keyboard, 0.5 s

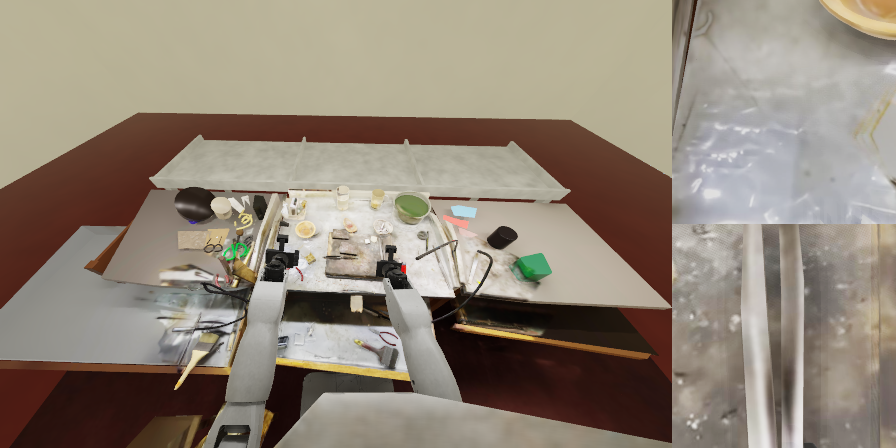R 220 788 410, 4 69 72, 100 2 -8, 15. L -233 734 437, -10 63 77, 99 16 0, 89. Base. Camera 1114, 0 77 63, 100 0 0

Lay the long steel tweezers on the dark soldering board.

R> d6 f12 l1 z19 L> x1
